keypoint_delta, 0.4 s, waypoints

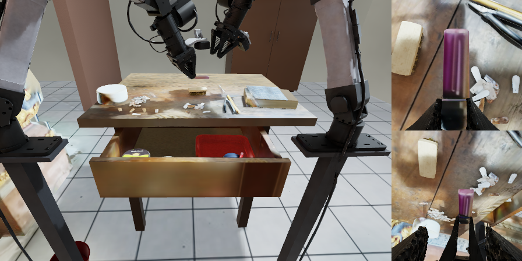R 76 116 745, -43 90 -11, 40 8 -91, 50. L -13 181 696, 43 88 21, 44 0 -90, 21. Camera 286, 1 50 87, 100 -2 0

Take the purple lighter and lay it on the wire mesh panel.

R495510498505507487508495478 L513500506506495508513495496
